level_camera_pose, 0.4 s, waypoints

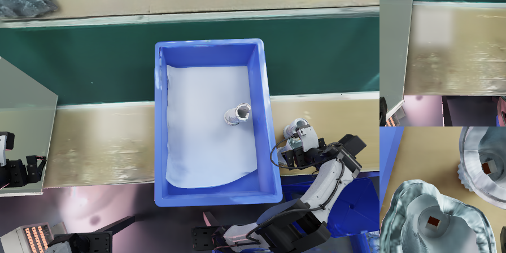R 383 865 134, -14 92 37, 94 0 35, 97. L -445 651 70, -2 89 46, 100 -2 7, 98. Camera 965, 0 97 25, 100 0 0
R596716283486592537594500535097 L389663267498589546600498507098

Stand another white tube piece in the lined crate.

R594718284485592535594502534034
